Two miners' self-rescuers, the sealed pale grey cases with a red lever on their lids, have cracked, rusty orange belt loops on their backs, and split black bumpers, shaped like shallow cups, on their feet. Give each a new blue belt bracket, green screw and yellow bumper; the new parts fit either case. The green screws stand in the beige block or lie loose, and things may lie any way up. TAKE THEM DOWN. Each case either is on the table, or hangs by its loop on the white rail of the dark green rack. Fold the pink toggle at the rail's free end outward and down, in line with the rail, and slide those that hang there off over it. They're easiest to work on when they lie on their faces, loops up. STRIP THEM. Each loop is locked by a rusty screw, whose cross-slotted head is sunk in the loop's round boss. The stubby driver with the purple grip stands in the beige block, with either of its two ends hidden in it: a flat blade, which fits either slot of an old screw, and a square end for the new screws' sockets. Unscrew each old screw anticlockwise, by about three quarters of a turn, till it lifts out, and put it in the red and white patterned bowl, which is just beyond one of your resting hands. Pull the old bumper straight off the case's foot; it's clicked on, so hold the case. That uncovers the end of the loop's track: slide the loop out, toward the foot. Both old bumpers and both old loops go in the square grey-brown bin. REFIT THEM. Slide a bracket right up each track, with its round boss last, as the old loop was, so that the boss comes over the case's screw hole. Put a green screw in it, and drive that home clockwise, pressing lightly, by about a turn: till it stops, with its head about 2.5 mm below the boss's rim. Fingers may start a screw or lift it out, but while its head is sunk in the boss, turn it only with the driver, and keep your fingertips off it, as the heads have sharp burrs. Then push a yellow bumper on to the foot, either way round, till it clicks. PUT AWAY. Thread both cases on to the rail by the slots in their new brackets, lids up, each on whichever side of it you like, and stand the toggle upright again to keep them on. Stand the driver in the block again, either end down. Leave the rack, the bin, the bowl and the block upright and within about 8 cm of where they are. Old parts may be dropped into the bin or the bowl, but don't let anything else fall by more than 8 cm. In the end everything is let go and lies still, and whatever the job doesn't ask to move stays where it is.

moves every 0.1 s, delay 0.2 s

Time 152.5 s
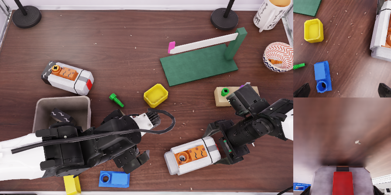C565 R545671289450585481536500407075 L499649290550579536549509413093

L557496473495517492500
L542494480497512494500
L524492485498508495500
L516491488498506496500
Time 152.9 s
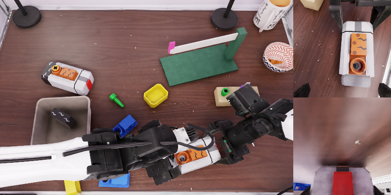C565 R545671289450585481536500407075 L517652284558578524535503406093

L511492489498505496500
L511492490498505497500
L511492490498504497500
L510492490498504497500
L508494491498504497500
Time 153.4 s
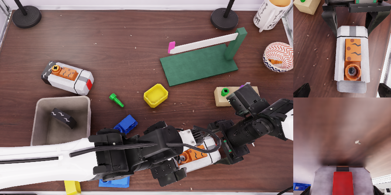C565 R545671289450585481536500407075 L519651284560577523534502406093

L504497493499503499500
L502499497
L502499499
hold
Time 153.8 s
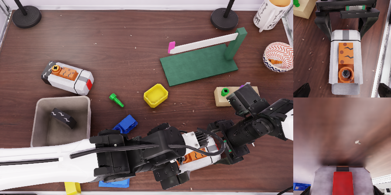C565 R545671289450585481536500407075 L521650281562576520531500405093

hold
hold
hold
L503502502500500499462
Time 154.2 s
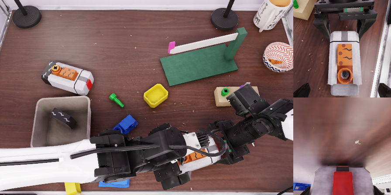C565 R545671289450585481536500407075 L522650281562576520530500405093

L507504502500500498462
L514512504500500498476
L520518506
L522522506
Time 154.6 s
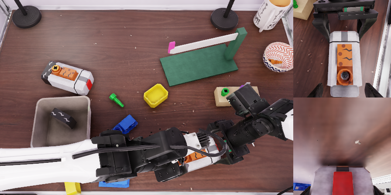C565 R545671289450585481536500407075 L523651281562576520530500405056

L521522506
L514515504500500499500
L511508503
L506500502
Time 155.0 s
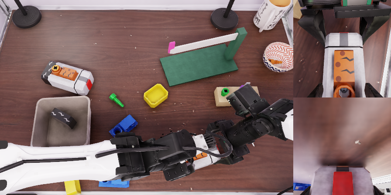C565 R545671289450585481536500407075 L529660283561577520530500405056

L504497502
L502497501
L502498501
L501498501
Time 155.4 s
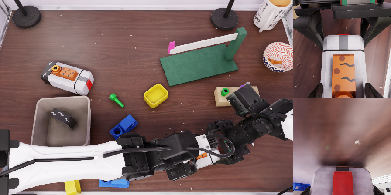C565 R545671289450585481536500407075 L530661283562576520530500405056

L501498501
hold
hold
hold
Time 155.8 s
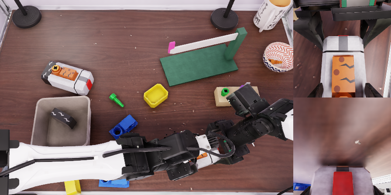C565 R545671289450585481536500407075 L530660283563575519530500405056

hold
L500499501500499501460
L500499501500499501460
L499500501500499501460
L498502501500499501472
L498502501500499501472
